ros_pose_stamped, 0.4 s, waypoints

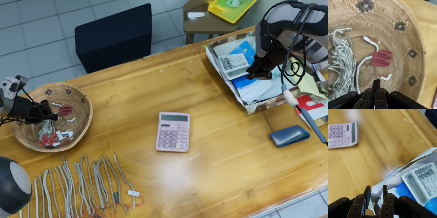R 550 -411 200, 20 37 -91, 88 -47 0, 26. L 714 271 48, -4 -61 -79, -3 -79 61, 2. Camera 62 85 1039, 47 -18 -86, -35 -94 0
right_pose: {position: {x: 0.5499, y: -0.4111, z: 0.2004}, orientation: {x: -0.838, y: -0.501, z: -0.186, w: 0.112}}
right_gripper: {position: 0.0258}
left_pose: {position: {x: 0.7136, y: 0.2708, z: 0.0484}, orientation: {x: 0.947, y: -0.019, z: -0.016, w: 0.320}}
left_gripper: {position: 0.0015}

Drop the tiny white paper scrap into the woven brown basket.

right_pose: {position: {x: 0.5499, y: -0.4111, z: 0.2004}, orientation: {x: -0.837, y: -0.502, z: -0.186, w: 0.112}}
right_gripper: {position: 0.0255}
left_pose: {position: {x: 0.7224, y: 0.2735, z: 0.0368}, orientation: {x: 0.950, y: -0.028, z: -0.010, w: 0.312}}
left_gripper: {position: 0.0216}
